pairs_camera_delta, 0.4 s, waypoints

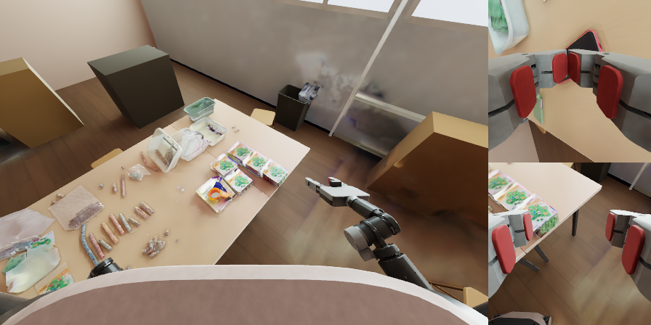R 392 96 871, -2 -18 98, 100 0 2, 105. L -737 665 721, -59 73 34, 59 11 80, 12. Base. Camera 1075, 0 -61 -79

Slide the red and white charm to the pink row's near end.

R: position x=+0 y=+0 z=+0 rotation rx=+0.0 ry=+0.0 rz=-0.1 grip=-1 | L: position x=+41 y=+70 z=-56 rotation rx=-1.8 ry=-9.0 rz=-11.6 grip=-1 | base forward=+0 left=+0 turn_left=+0.1
